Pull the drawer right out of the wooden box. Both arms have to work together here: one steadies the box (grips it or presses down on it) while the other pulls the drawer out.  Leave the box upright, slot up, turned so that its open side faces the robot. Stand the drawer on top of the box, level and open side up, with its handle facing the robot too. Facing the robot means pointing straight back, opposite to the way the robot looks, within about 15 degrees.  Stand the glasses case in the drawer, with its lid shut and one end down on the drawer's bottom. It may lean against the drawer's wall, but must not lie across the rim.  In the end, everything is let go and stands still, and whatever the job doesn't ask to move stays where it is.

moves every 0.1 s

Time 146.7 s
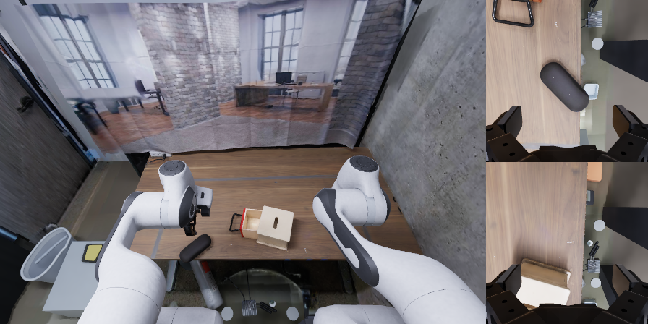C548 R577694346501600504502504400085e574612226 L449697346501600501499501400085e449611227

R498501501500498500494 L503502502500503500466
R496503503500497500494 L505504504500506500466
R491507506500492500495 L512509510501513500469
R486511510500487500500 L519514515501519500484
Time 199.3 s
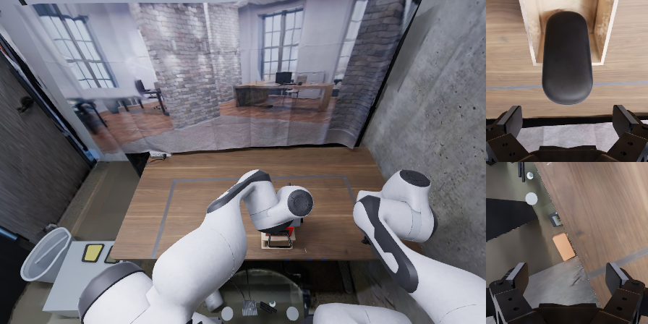C548 R608701337499600499542501591073e577614223 L534691372501583556400500502085e457604256

L497458490
L500472495497500499500
L504488498496501499500
L506499499496501498500
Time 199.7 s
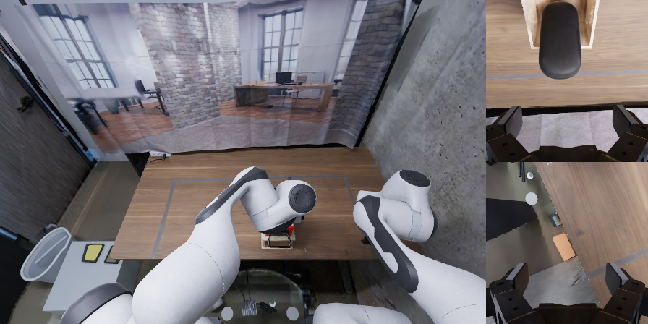C548 R608701337499600499542501591073e577614223 L532681370500582558400499501085e453605249

L507504499496501498500
L507505499496501498500
L507505499496501498500
L507505499496501498500
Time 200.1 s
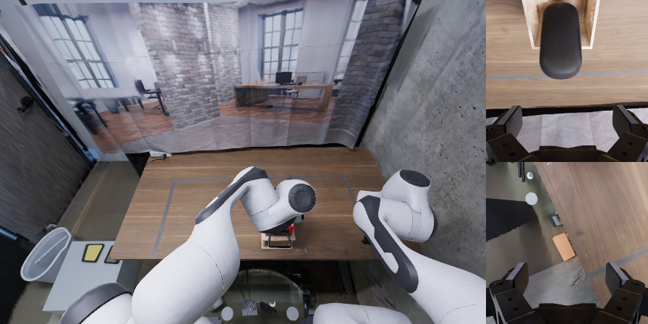C548 R608701337499600499542501591073e577614223 L532681370500582557400499502085e453605249

L506505500496501498500
L505504501497500499500
L505504502
L504502502
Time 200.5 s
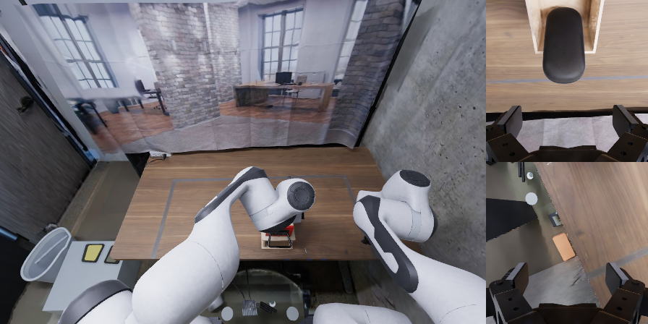C548 R608701337499600499542501591073e577614223 L533682370502583555400500502085e453604250

L503500502
L502499501
hold
hold
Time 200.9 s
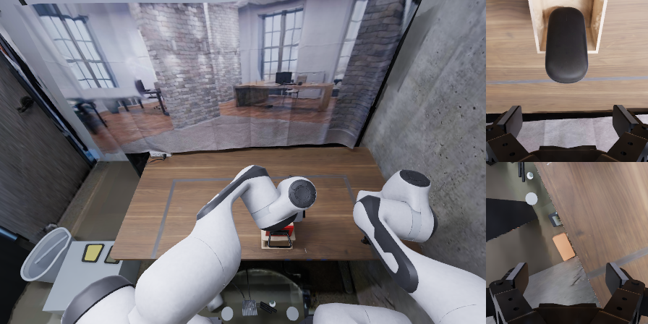C548 R608701337499600499542501591073e577614223 L534682370502584554400501502085e454604252

hold
hold
hold
hold
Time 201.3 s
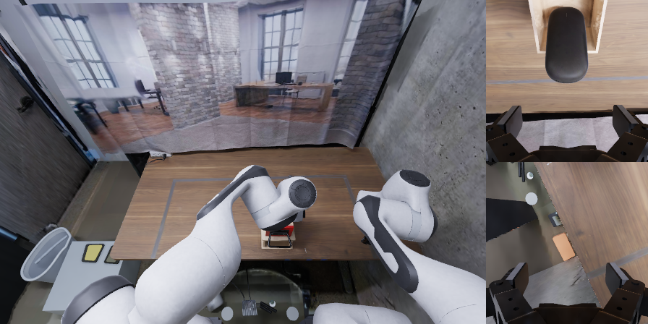C548 R608701337499600499542501591073e577614223 L534682370502584554400500502085e454604252

hold
hold
hold
hold
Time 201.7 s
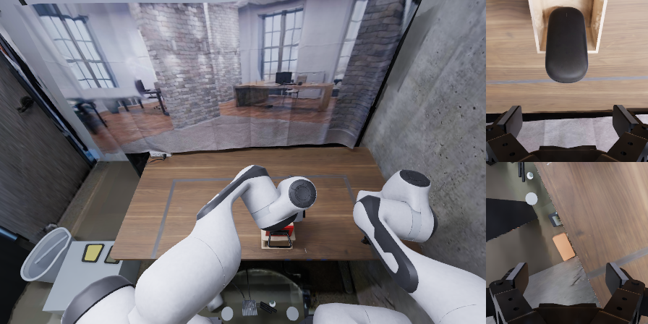C548 R608701337499600499542501591073e577614223 L534682370502584554400500502085e454604252

hold
hold
hold
hold
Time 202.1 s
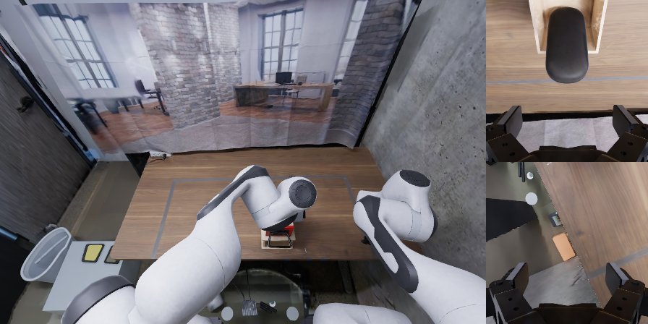C548 R608701337499600499542501591073e577614223 L534682370502584554400500502085e454604252

hold
L498499500
L498499500
L498499500
L498499500
L498499500
L498499500
done
